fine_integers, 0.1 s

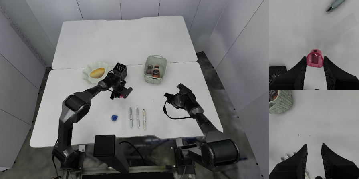R 275 -269 150, 40 5 -91, -52 -81 -28, 26. L 385 47 66, 14 -7 -99, -80 58 -15, 33. Camera -124 -49 963, 52 0 -86, -2 -100 -1
27543,-26909,14964,-27718,8874,-5618,2638,38455,4681,6586,-13789,27173,-1917,3311

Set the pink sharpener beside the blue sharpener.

27527,-26899,14947,-27718,8876,-5603,2688,35627,7161,6489,-13738,27075,-1974,0
